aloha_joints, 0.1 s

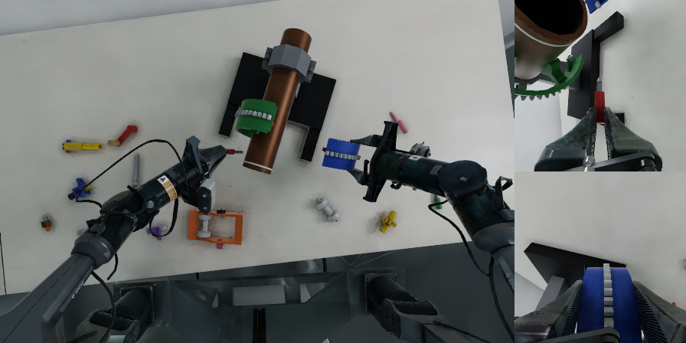R joints -5 98 -48 47 41 60, 334 -232 101, 30 45 -84, -95 24 -21, 56. L joints -19 105 -42 62 -35 32, 355 71 108, 49 -68 -55, -62 17 -77, 11. Camera 296 -17 696, 2 1 -100, -5 -100 -1
[-0.330, 1.826, -0.726, 1.080, -0.612, 0.551, 0.11, -0.083, 1.708, -0.845, 0.825, 0.712, 1.053, 0.56]

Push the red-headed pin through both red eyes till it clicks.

[-0.330, 1.826, -0.726, 1.080, -0.613, 0.551, 0.00, -0.051, 1.722, -0.878, 0.988, 0.792, 1.019, 0.14]
